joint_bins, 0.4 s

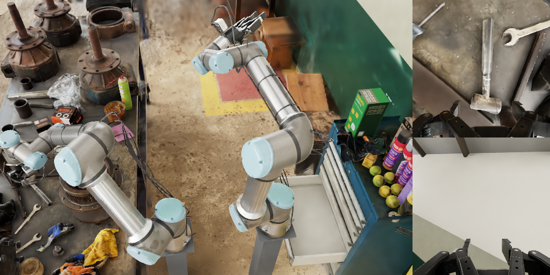R joints 105 -97 84 -50 155 -88, 485 -206 1403, 42 -83 37, -87 -25 43, 56. L joints 140 -55 86 -130 -92 11, 369 854 740, 13 11 -99, -63 78 0, 88. Camera -790 202 2138, 67 -10 -73, -15 -99 0

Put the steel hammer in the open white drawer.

128 128 128 128 128 128 164 128 128 128 128 128 128 255
